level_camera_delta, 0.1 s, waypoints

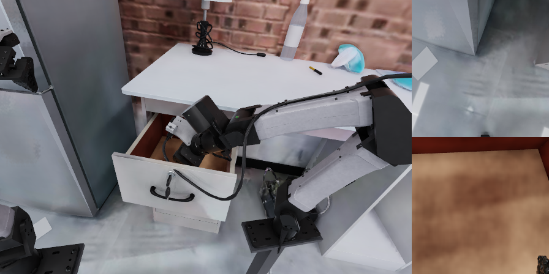R -32 408 469, -50 70 51, 41 -33 85, 72. L -433 232 447, -6 88 46, 99 -2 17, 94. Camera 248, 6 60 80, 100 -9 0

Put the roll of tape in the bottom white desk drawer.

R468518498496485524499
